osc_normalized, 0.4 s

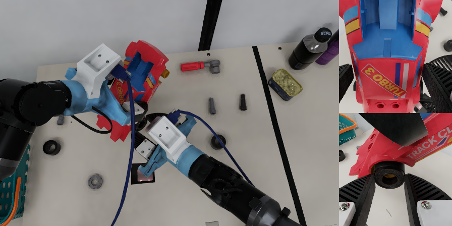R 337 5 165, 65 59 -48, 67 -75 -1, 39. L 405 37 227, 37 -45 -81, -74 -68 3, 93. Camera 169 -44 723, 33 -3 -94, -11 -99 -1

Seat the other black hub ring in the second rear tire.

[-0.010, 0.028, 0.031, -0.113, 0.131, 0.011, 0.46, -0.013, -0.016, 0.003, -0.001, -0.002, -0.002, -0.13]
